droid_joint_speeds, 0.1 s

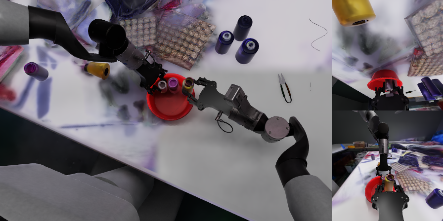R joints 49 53 -96 -72 65 -38 46, 393 -106 130, 16 97 -17, 99 -16 0, 33. L joints -84 24 120 -84 127 -18 33, 383 -7 68, -7 -48 -88, 99 -16 0, 27. Camera 215 -142 856, 12 11 -99, 37 -93 -5

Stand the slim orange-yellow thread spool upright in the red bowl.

[0.00, 0.00, 0.00, 0.00, 0.00, 0.00, 0.00, 0.75, 0.04, -0.02, 0.01, 0.06, 0.02, 0.04, 0.00, 0.84]
